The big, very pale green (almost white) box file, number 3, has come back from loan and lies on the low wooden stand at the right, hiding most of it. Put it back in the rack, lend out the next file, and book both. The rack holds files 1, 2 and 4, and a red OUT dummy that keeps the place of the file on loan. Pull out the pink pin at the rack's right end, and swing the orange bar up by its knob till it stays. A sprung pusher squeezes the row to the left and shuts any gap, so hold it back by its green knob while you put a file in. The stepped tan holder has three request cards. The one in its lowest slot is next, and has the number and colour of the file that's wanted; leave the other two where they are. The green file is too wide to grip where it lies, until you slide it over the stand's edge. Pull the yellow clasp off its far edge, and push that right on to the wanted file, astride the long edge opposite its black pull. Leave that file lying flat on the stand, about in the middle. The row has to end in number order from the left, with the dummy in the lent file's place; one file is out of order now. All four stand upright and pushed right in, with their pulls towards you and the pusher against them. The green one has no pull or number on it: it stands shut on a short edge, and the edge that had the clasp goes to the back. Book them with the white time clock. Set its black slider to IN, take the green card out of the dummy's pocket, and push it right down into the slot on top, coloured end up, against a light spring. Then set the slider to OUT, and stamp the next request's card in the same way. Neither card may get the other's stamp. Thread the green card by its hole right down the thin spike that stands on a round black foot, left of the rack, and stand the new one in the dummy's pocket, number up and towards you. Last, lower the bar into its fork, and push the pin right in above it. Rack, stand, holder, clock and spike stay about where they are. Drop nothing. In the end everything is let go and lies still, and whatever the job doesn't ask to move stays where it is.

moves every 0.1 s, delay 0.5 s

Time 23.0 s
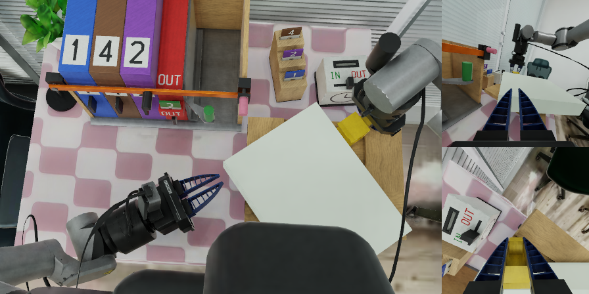C576 R578751328510599507557500418037e606669269 L497732294587484547542473413015e398692241

R473450499511494508500 L470485524509467507507
R460460496517489513500 L471485522509467507510
R451471494521486516500 L471485522509467507507
R446478489521485518500 L473485520508471506508
R445480490522485518500 L475488518507475505505
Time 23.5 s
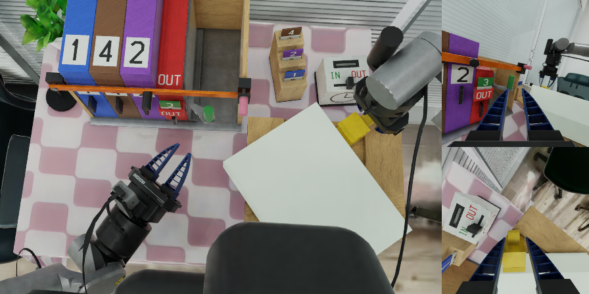C576 R576742327509599507558501418045e607666268 L479727308556475579576477439030e401699228

R446482489523485518500e513516462 L484492510505485502500
R445483488522484519500e508523463 L494494504502495499500e510504495
R444483487521485519500 L497494502
R444483488521485519500 L496495501
R449485489519486518500 L497495502
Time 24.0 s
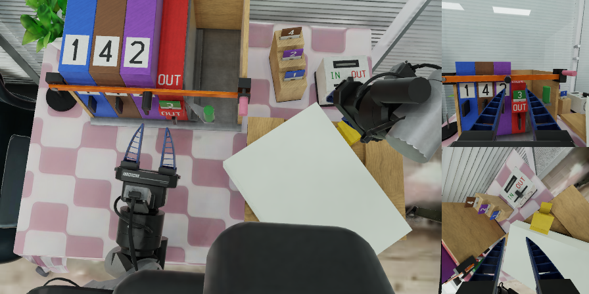C576 R552723325476589539567544440045e619662255 L465722317512468594599499487044e416709214

R458488491516489515500 L497494502
R478495495507495508500 L497494502
R494501497 L497495501
L497495501
L498494501
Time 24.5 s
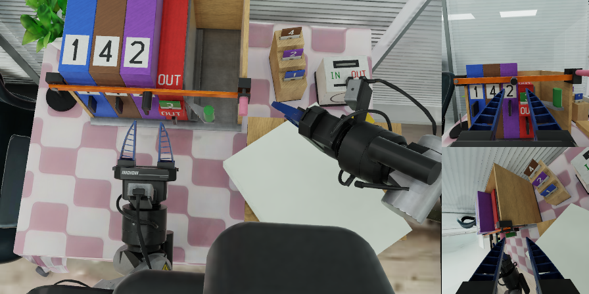C576 R523712321436552556555582487045e622672240 L463722319505467594600501495045e421711212

L498494501
L497495501
L497495501
L498494502
L498495501
L497495501
L497494501
L497495502
L497495502
R493504507500500500495 L498490512502499499493
R486509513500500500495 L499486522502499499493
R482510517501500501495 L499483527502499499489
R482510517 L500482526502499498493
R490506510500500500467 L499486516
R497501503500500499468 L498490506
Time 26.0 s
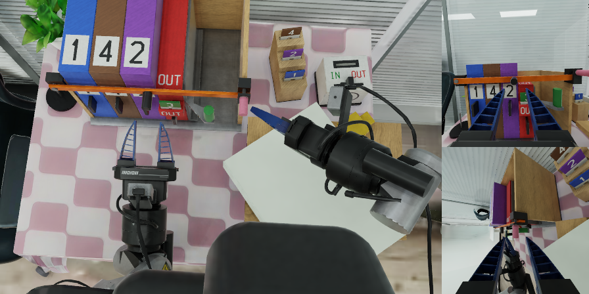C576 R514711319427540556547588498043e619680239 L463722320505468594600501495043e421711213

R500500501500500499482 L497494502
R500500501500500500491 L497494502
R500500501500500500491 L497494502
R500500501500500500491 L497494502
L497494502
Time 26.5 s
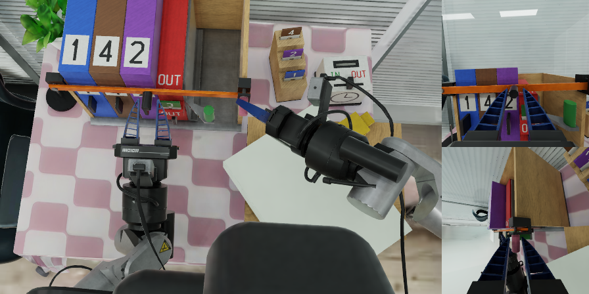C576 R508714325427540556547588498017e613686244 L464718329505467594600501495033e422713218

L498495502
L499497501
hold
R500500494
R499499487
R498499481
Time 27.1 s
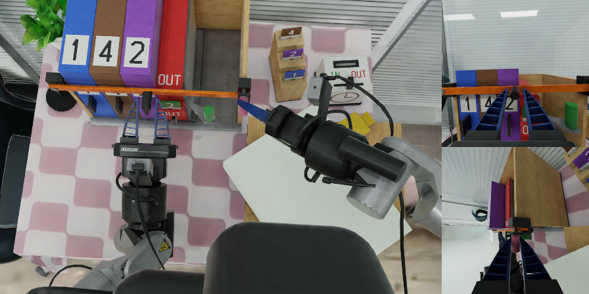C576 R508714325427540556547588498017e613686244 L463717329504466594600500495033e422713218

R498499481
R498499482
R498499482
R499499489
R499500495
